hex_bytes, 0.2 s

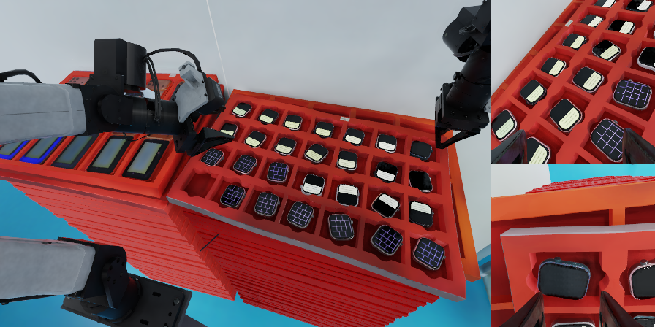R 348 437 380, 0 100 0, -39 0 -92, 39. L -90 332 371, 76 55 36, 22 31 -93, 65. Camera 465, -11 77 62, 99 14 0

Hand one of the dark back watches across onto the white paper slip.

7FB8008038008008009A97F88308C97F68097F2538
